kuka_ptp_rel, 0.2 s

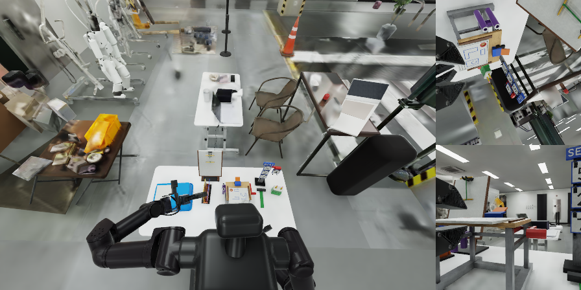R joints 23 -19 28 -84 -102 -12 39, 344 -137 161, 96 29 -5, -5 -2 -100, 23. L joints 7 79 -27 -120 106 15 -19, 360 139 347, 40 -85 -34, -33 -48 81, 25. Camera -81 67 1420, 62 -1 -79, 1 -100 2

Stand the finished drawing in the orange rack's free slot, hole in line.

R: PTP_REL {A1 -1.65, A2 1.12, A3 0.19, A4 4.01, A5 -0.16, A6 0.65, A7 3.46}
R: GRIP(24.0)
L: GRIP(26.0)
